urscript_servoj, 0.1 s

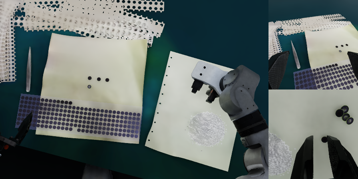R joints -48 -52 37 10 -8 54 75, 294 -213 27, 6 16 -98, 87 -49 -3, 18. L joints 6 28 58 -32 -16 51 -72, 229 278 157, 87 -38 -31, -38 -92 6, 82. Camera 149 -1 864, 17 0 -98, 0 -100 0
servoj([-0.8389, -0.9099, 0.6421, 0.1762, -0.1348, 0.9387, 1.3043]) # right
rq_move(200) # right
servoj([0.1041, 0.4830, 1.0125, -0.5630, -0.2769, 0.8917, -1.2491]) # left
rq_move(0) # left

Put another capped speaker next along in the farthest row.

servoj([-0.8181, -0.9128, 0.6172, 0.2335, -0.1283, 0.8846, 1.2719]) # right
rq_move(197) # right
